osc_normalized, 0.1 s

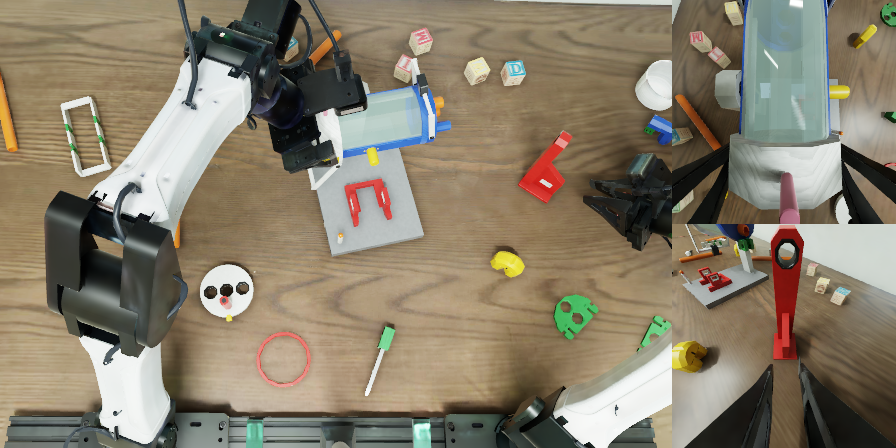R 355 -392 72, 52 69 -50, 81 -59 2, 26. L 410 27 155, 11 -50 -86, -97 -23 1, 94. Camera 40 33 856, 32 -3 -95, 0 -100 4

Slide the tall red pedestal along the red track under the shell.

[0.028, 0.042, -0.024, 0.008, 0.013, 0.006, 0.50, 0.000, 0.000, 0.000, 0.000, 0.000, 0.000, -0.06]
